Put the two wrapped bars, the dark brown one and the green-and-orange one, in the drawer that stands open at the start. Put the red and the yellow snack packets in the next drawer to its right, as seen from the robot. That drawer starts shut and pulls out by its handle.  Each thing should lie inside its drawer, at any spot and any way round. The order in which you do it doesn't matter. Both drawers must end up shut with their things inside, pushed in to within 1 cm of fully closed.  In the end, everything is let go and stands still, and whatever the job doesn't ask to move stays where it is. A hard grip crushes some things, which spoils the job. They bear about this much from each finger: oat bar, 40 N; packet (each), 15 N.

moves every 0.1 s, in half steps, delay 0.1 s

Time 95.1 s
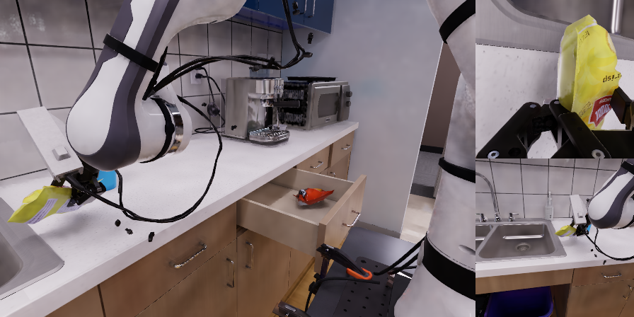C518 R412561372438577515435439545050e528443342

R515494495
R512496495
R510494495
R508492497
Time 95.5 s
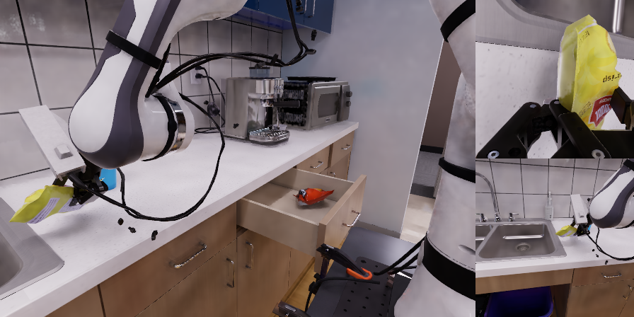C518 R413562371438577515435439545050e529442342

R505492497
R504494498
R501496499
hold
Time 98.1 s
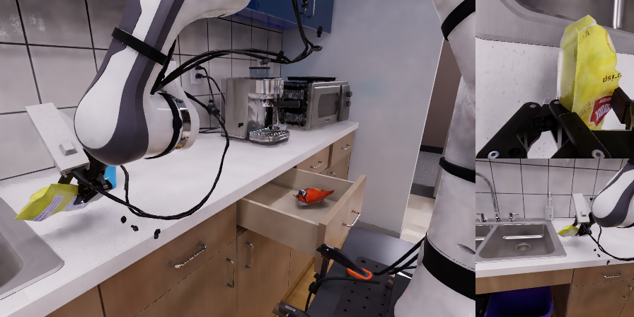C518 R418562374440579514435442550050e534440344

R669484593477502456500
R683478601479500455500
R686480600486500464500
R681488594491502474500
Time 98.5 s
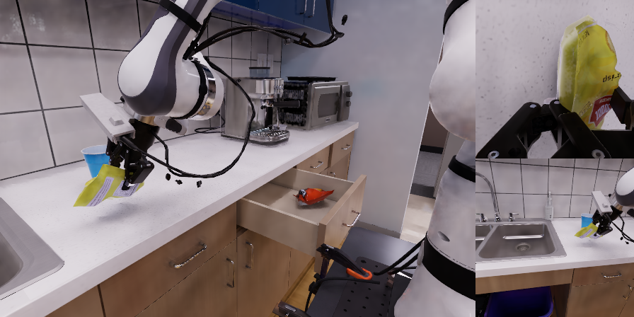C518 R440560391456590505429462560050e547435351

R674494590497506482500
R669498590499508486500
R667496592501510487500
R666494593501512487500
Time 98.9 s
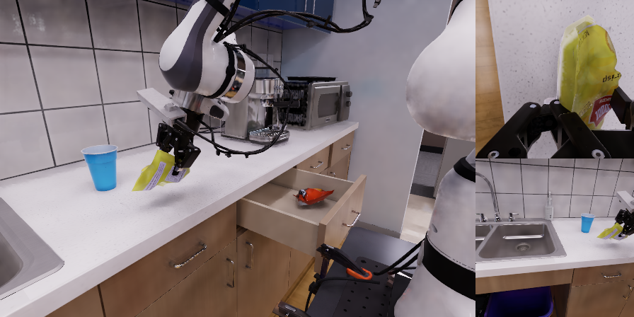C518 R463561408462592506432467566050e558431350

R669492590501516487500
R671492587501516487500
R675492583499518486500
R679492578499518486500
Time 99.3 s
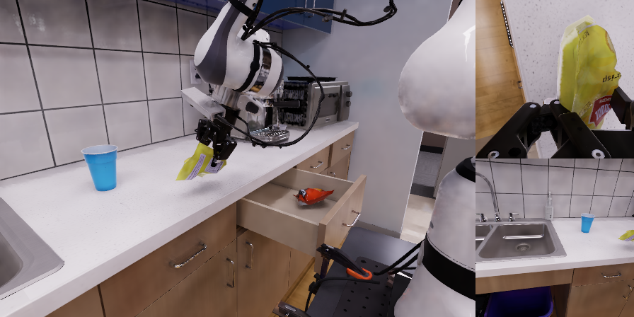C518 R485561424466593511439469573050e563429348

R680492571498518487500
R683492565498518487500
R682492560499516489500
R682492557498514490500
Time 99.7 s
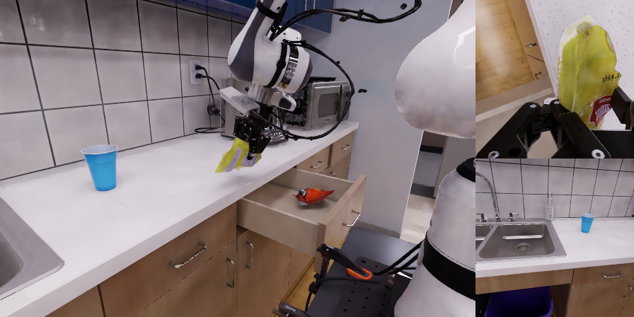C518 R511561438472595515448472581050e568428348

R679504554498514490500
R675518553497514492500
R636568540501508496500
R598616528503500500500
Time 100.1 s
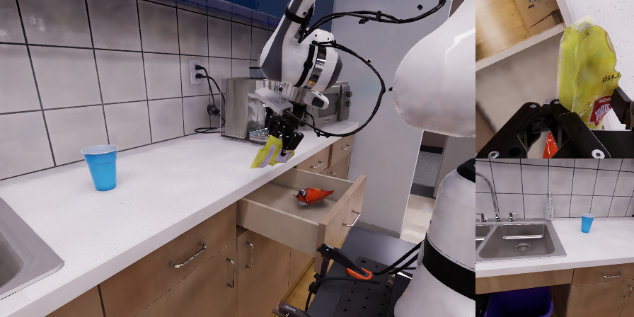C518 R536563447477595519456472586050e573430352

R551662515509496505500
R522692506510496506500
R504694501512496508500
R497686503512496508500
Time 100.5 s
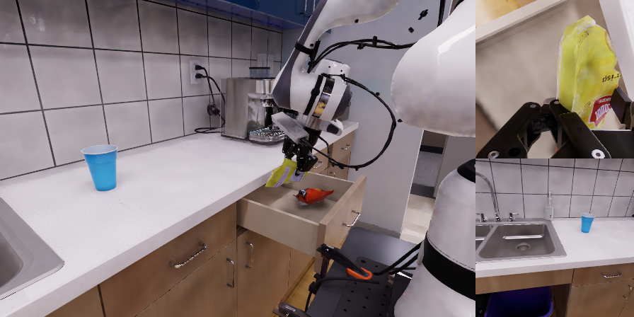C518 R544586448476594524457468585050e579439367

R495652509509496508500
R494624519506496508500
R493590523505494507500
R492566525506494505500
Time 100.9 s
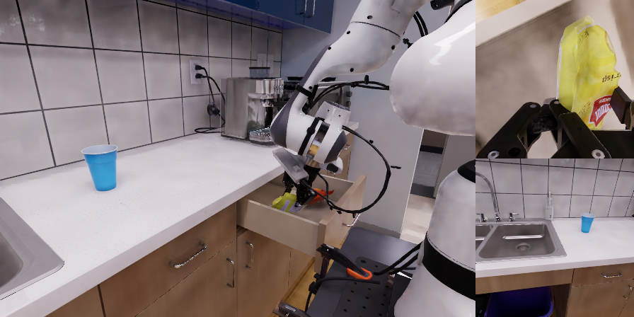C518 R544608446474593526459465585050e587456383

R490538523506492502500
R493518520506492502500
R494504516504492501500
R497498513504492501500
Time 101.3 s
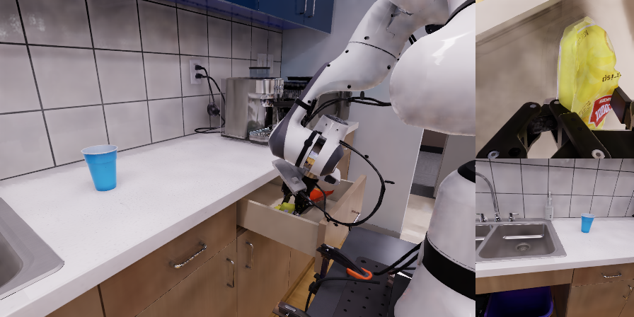C518 R543612448474593527460464584050e589462388

R496498510504492501500
R496498507503492503500
R498500506501492501500
R499500504
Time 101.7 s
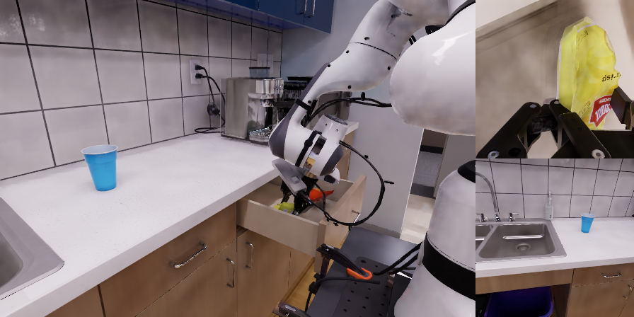C518 R543612449473592528458463583050e590463388

hold
hold
hold
hold
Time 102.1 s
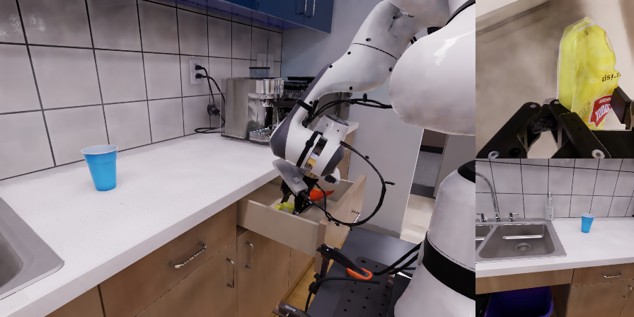C518 R543612450472592528457462582050e590463388

hold
hold
R501498499500500500537
R501496499500502500537
R501496499500502500535
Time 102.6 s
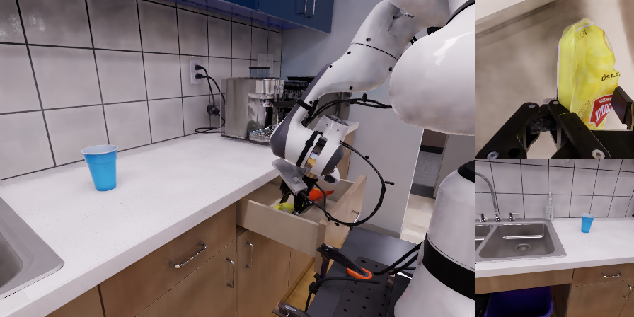C518 R543612450472592527457463582060e590463388

R501496499500500500526
R501496499500500500518
R501498499500500500509
hold
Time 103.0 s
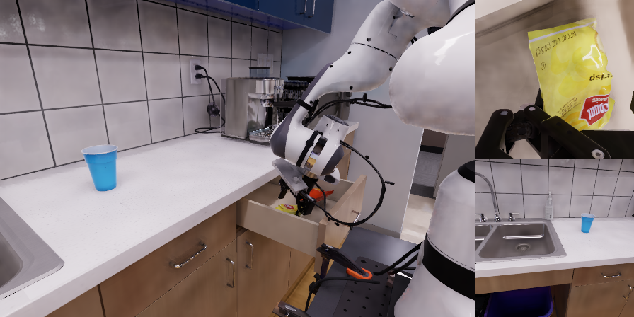C518 R543612450472592527457462582086e590463388

hold
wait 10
R508470491
R517444483
R523408477500494497460
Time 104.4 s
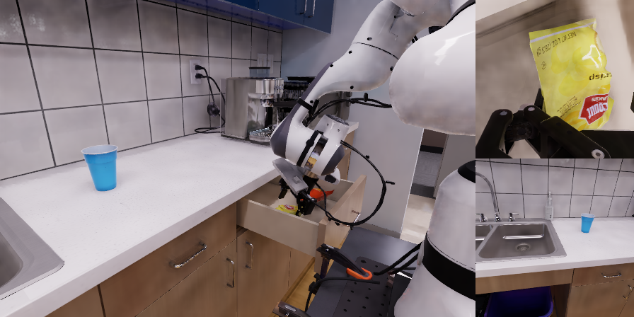C518 R543610449472592528457462582087e591460385

R527384473501488496460
R525370474503462487460
R524366476506438481460
R538388472507420477460
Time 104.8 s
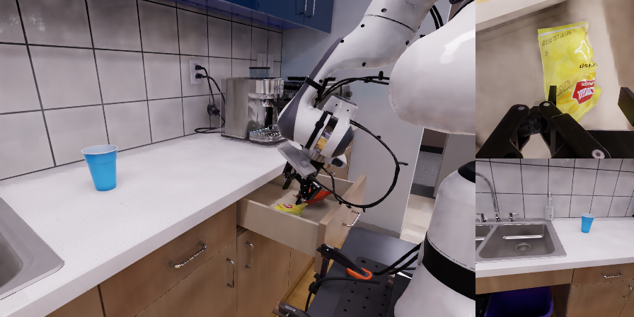C518 R545595447470592524444462574057e592448375

R551408470511412475463
R573440466511410475472
R587464462511410475481
R593482462510408477490
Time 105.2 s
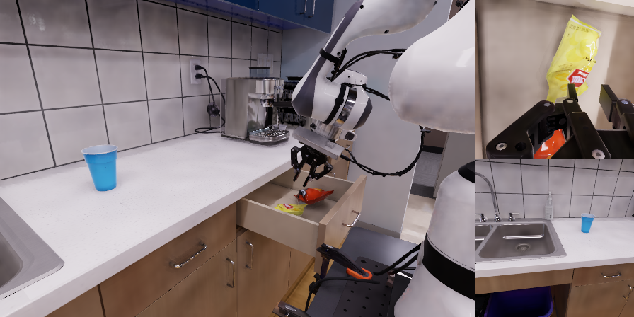C518 R553584443472595517416467544025e591438364

R590490465511408478500
R587492468513406479500
R585492471513406479500
R586490472514406478500
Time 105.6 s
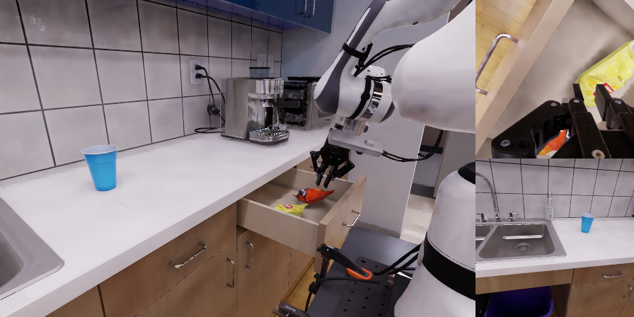C518 R569584435478597508403478494020e596435357

R588490473514406478500
R593488473514406478500
R597488471513406477500
R599502473513410479500
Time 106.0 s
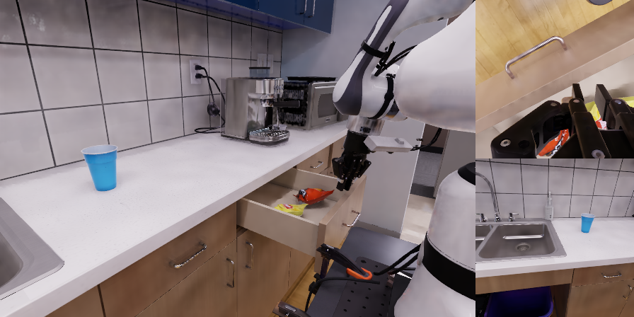C518 R584584429486599504415490448020e599433352

R595518474513414479500
R574556483512440487500
R552590495512466495500
R519620512512484505500
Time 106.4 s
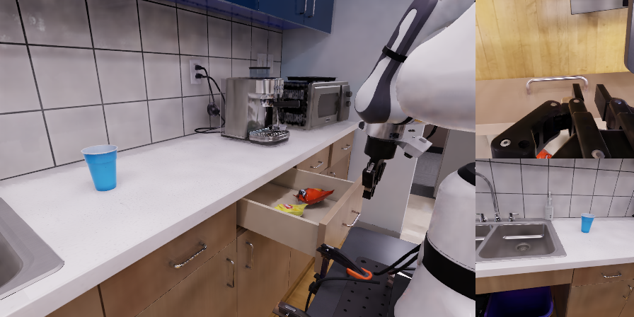C518 R599589422495600503437499423020e602435353

R496640523512492511500
R486650531509498511500
R488652538509502511500
R491630540507502507500
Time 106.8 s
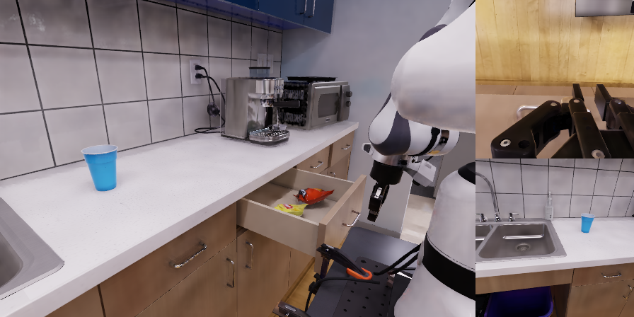C518 R599607420491599505440498420020e609445364

R494608540509502505500
R497572540509502502500
R498542538507504501500
R499522537508504499500
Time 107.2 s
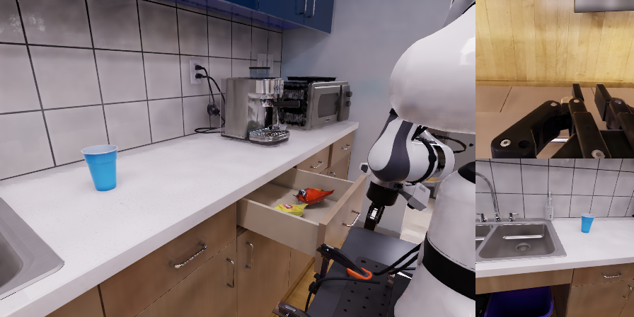C518 R598619420488599505440497420020e611454373

R501512535507504498500
R501510533507502498500
R499510531507502498500
R499510526506502500500
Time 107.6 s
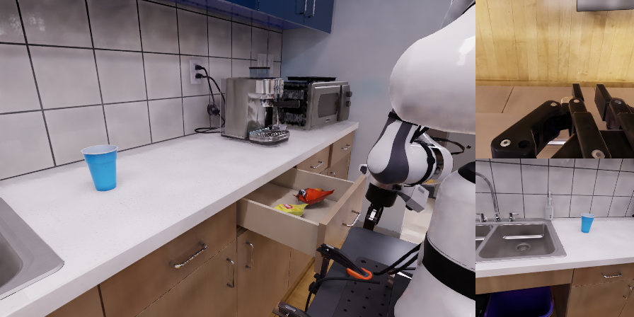C518 R599619423489599507440499420020e611456375

R498510517
R499508507
R501504501
hold
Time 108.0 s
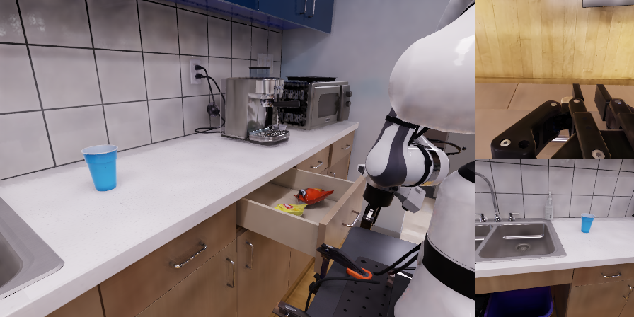C518 R598621425489599508439500420020e610457376

hold
R500496500
R500496500
R500496500
R499496499
R499496499
R499496499
R499496499
R499496499
R500496497
R500496497
R500496497
R500496497
R500496497
R500498497
R498498496
R498498496
R498500496
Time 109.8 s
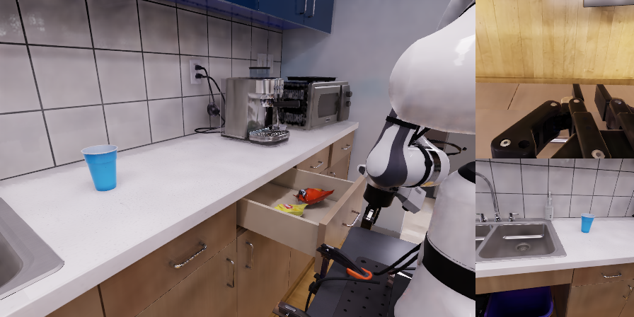C518 R598621425489599509439500420020e610458377

hold
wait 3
R492500506
R482500514
R478500518
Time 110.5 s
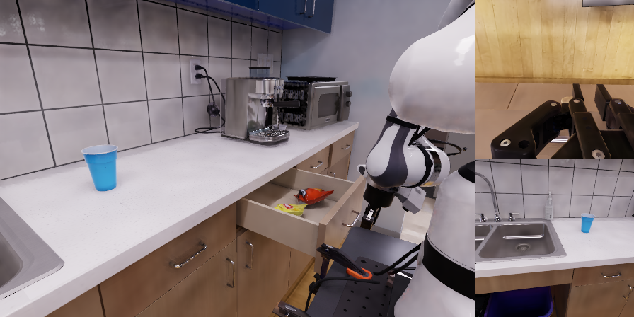C518 R597620425488599509440500420020e610457376

R476500521
R477502523
R477504525
R471506536
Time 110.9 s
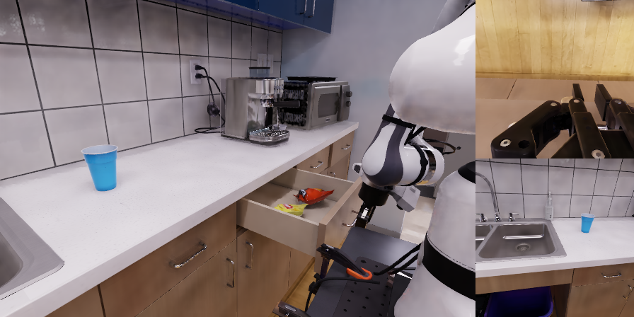C518 R594620427488599509440500420020e609457377

R464506543500502500500
R442506566503504503500
R415506590506504508500
R391508612509502511500
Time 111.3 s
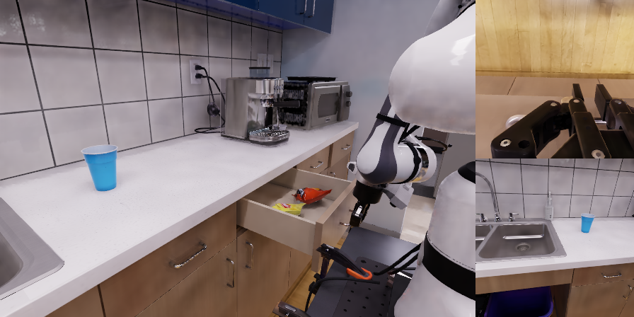C518 R590619430487599509440499420020e607458379

R373510628512502513500
R368510637515502516500
R367512639514504518500
R371514637514504518500
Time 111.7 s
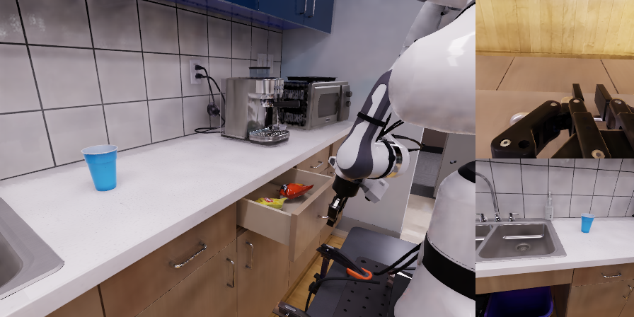C518 R573618444481597513441500419020e604462383

R375516635514504518500
R379518631512506516500
R383520626512506516500
R397520614509506514500
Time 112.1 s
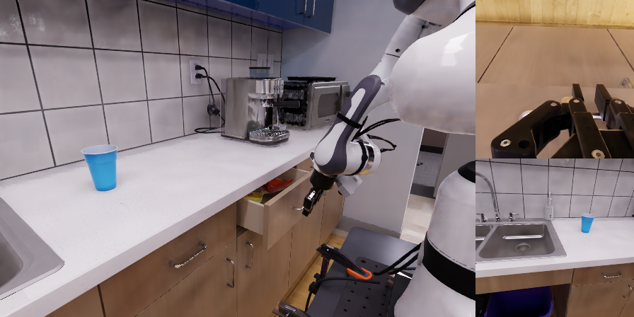C518 R558618458474595519441500419020e601468387

R407520602508506512500
R425520585506506508500
R436520572505504507500
R444522560505504507500
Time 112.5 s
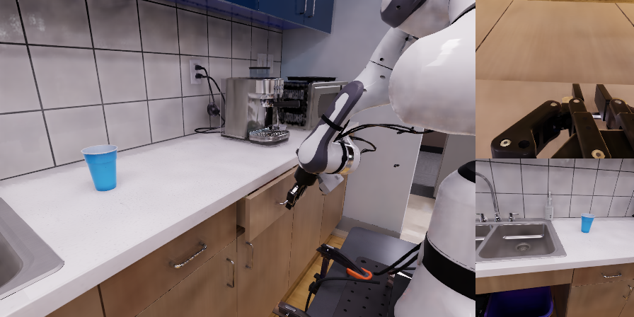C518 R547618469471593522441501419020e598474391

R447520554503504508500
R451520550502506507500
R452520548502506507500
R460520539502506504500
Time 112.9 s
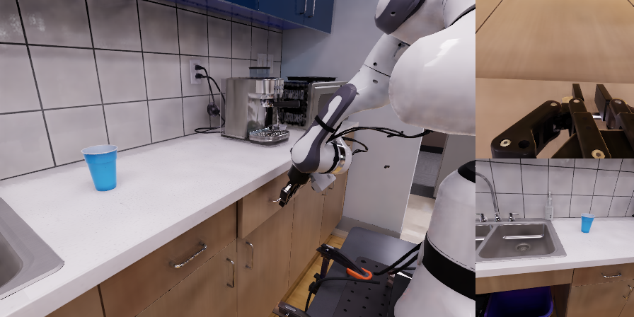C518 R543618473469592524441501419020e597477393

R468520533
R473518527
R479518524
R481518521
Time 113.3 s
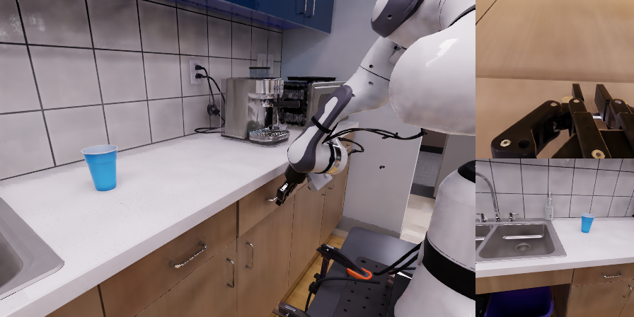C518 R541618474468592524441501420020e595478393

R483518519
R483518517
R485516514
R488514511
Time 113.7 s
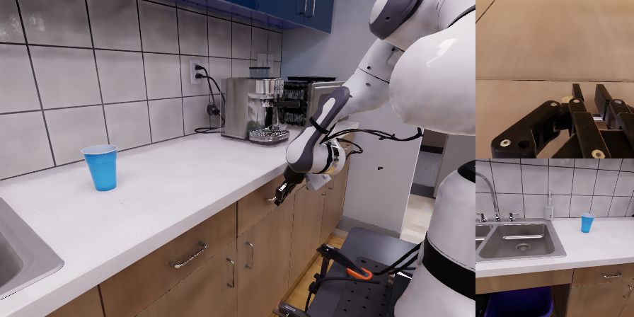C518 R539619476468591525439500421020e595479394

R493512507
R496510504
R496508504
R497506503
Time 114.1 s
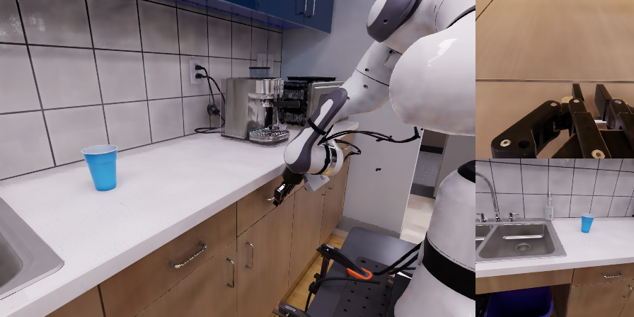C518 R539620477468592524439500421020e594480395

R497502503
hold
hold
hold
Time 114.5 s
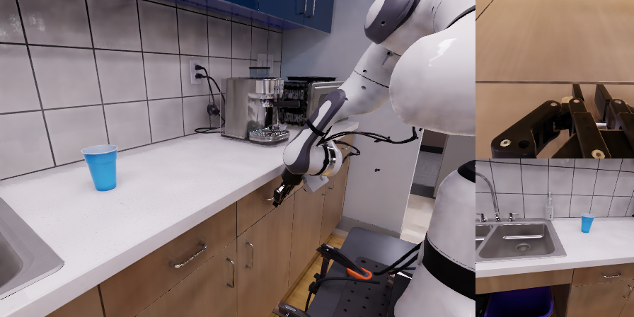C518 R539621477468592524439500421020e594480395

R522492484500498500500
R543488469497498497500
R580468440495498493540
R615448409491498489540
R613400402491498489540
R599358406492496491540
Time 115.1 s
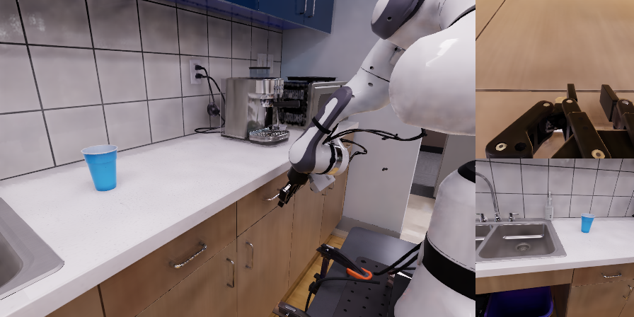C518 R548617473470592524437500422039e598474391

R569340416494494492540
R547340419491492492539
R536376423491492492530
R530410427491494492522
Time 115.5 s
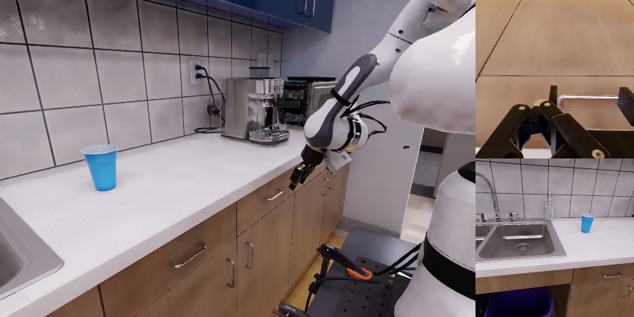C518 R554595471470592525437501422073e604460381

R527452433490494494513
R522482439490494494505
R521496446491496495500
R518502452493496496500
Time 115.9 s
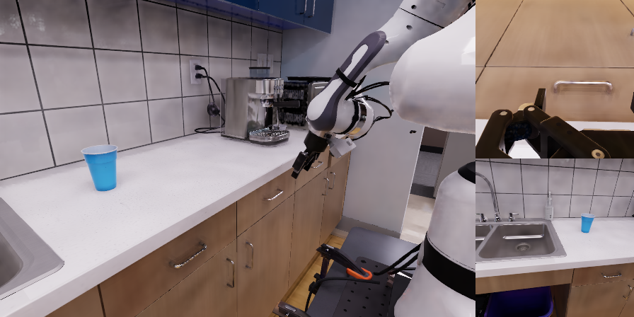C518 R555588468471593524438501422087e605453375

R520502456493496496500
R520500459493496496500
R519498466494496495500
R514494475
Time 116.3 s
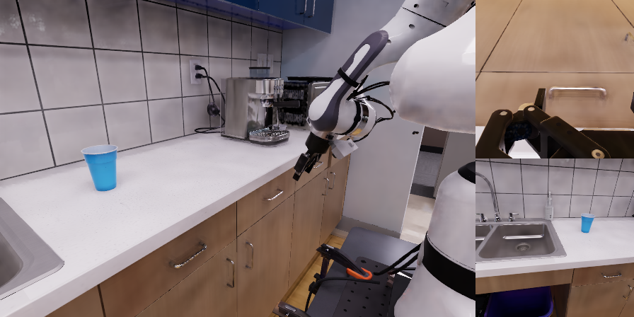C518 R557589464472593522439500421087e605452374

R506494487
R500496494
hold
R497502503
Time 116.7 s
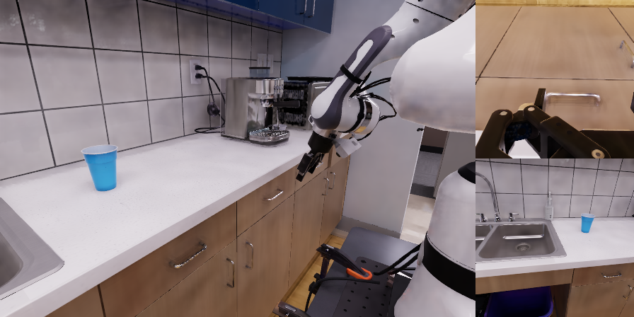C518 R558588462473594521440500420087e605450373

R498504506
R498504506
R498504506
R498504506
R498504506
R498504506
R498504506
R498504506
R499504504
R500504506
R502502504
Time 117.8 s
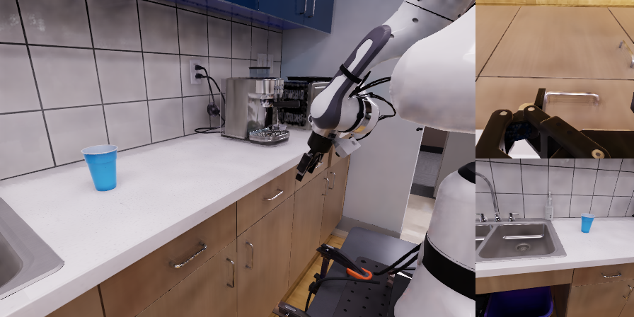C518 R557588462473594520440500420087e605450373

R502502504
hold
hold
hold
